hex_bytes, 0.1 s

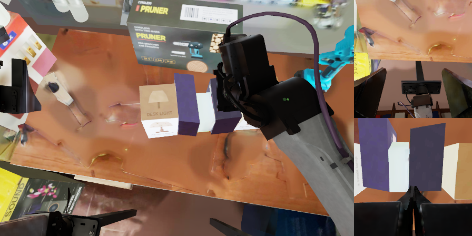R 121 476 250, -6 77 64, 99 -2 10, 0. L -353 411 201, 7 90 44, 99 -2 -11, 87. Camera 708, 0 93 37, 100 0 0

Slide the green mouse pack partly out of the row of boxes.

8107D482680780C7FCFFF800800800800800800000
